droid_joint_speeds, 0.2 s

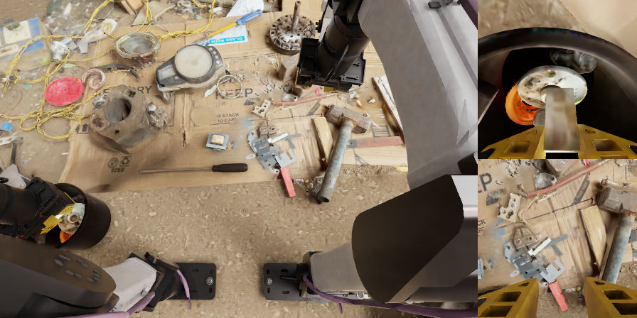R joints 1 95 95 -75 1 11, 350 -149 202, 25 -2 -97, -18 -98 -2, 33. L joints 61 82 60 -66 4 10, 123 355 97, 7 -1 -100, 78 -62 6, 20. Camera 38 -9 573, 39 2 -92, 1 -100 -2

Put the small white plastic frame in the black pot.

[0.00, 0.00, -0.01, 0.00, 0.00, 0.00, 0.65, 0.00, -0.02, -0.01, 0.02, 0.01, 0.00, 0.84]
